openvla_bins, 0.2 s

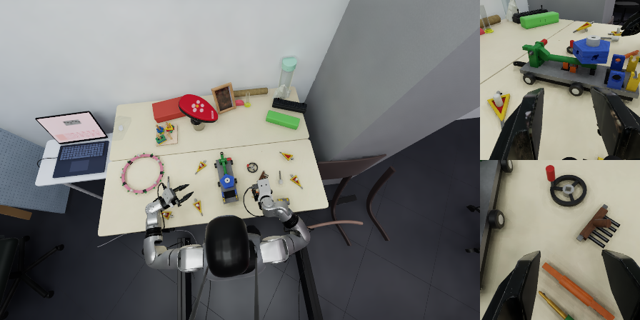R 93 129 931, -18 -43 89, 97 -21 9, 51. L -234 135 891, 82 -47 33, 57 76 -32, 37. Camera 994, -2 -38 -93

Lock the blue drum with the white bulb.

149 128 134 120 134 138 159 128 128 128 128 128 128 118
